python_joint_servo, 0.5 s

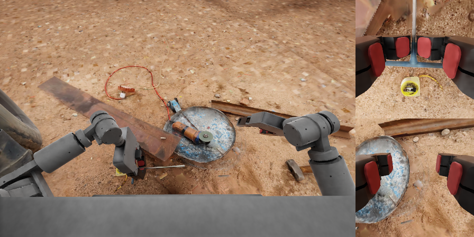R joints 115 -91 69 97 -4 -91 -141, 634 -391 206, 53 0 -85, -29 -94 -18, 106. L joints -110 -89 142 -81 -24 87 35, 463 187 46, -4 -17 -99, -100 -3 5, 2. Torso joints 25. Base. Camera 139 0 951, 59 0 -80, 0 -100 0
right.servo_j([2.011, -1.595, 1.210, 1.700, -0.065, -1.593, -2.453])
right.gripper.move(0.106)
left.servo_j([-1.921, -1.553, 2.470, -1.409, -0.416, 1.512, 0.610])
left.gripper.move(0.002)
torso.move(0.025)
base.move(0.000, 0.000, 0.000)

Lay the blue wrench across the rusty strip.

left.servo_j([-1.974, -1.532, 2.393, -1.403, -0.540, 1.553, 0.673])
left.gripper.move(0.000)
